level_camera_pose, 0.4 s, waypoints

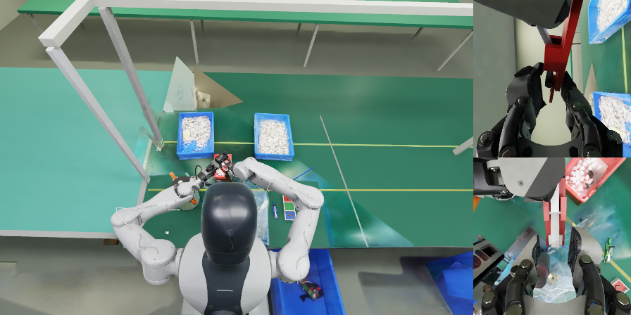R -22 1080 599, -38 85 36, 71 2 70, 35. L -78 1075 654, 71 -1 71, -3 100 5, 19. Camera 1408, 2 84 55, 100 -2 0
R495770400462585536571502570035 L481769414571499571497600505019

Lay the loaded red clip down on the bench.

R489768406458581541572502570036 L481769414571499571497600505006
